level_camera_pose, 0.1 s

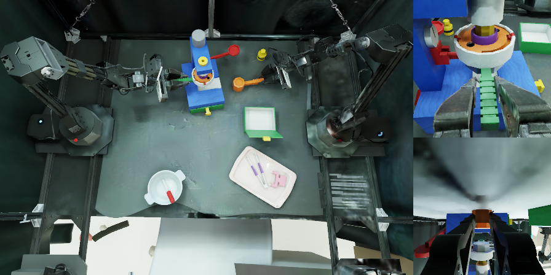R 224 958 511, -82 56 -16, 18 -1 -98, 16. L -66 865 462, 95 24 19, 20 0 -98, 16. Camera 983, 1 96 27, 100 -1 0
R556739378418556484518499402016 L484716365595524519520500402016

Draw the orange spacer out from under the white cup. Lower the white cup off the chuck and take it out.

R556739378419556484518499402038 L484716365595524519520500402000
